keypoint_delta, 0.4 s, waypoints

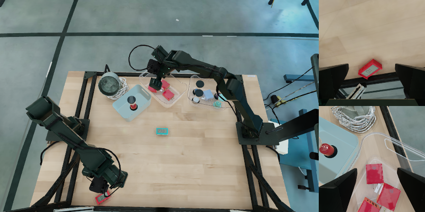R -28 806 536, -52 85 14, 26 0 96, 63. L -231 860 19, -10 94 -33, 96 1 -28, 79. Camera 935, 1 91 41, 100 -1 0

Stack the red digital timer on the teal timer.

R500500500499500496501500504 L470554423500500495494500505
